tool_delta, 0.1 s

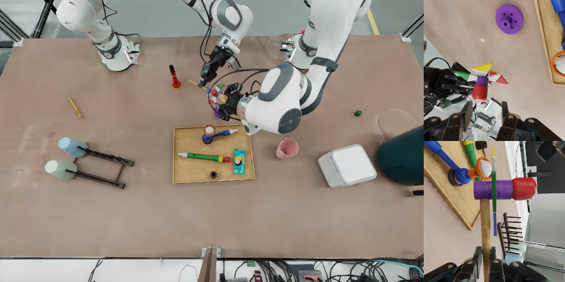R -62 749 541, -57 43 -70, -25 -90 -35, 11. L 19 674 420, -48 64 59, -36 47 -80, 39. Camera 933, -2 94 34, 100 2 0

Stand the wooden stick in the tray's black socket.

R479524523503508524489 L485515477504478494499
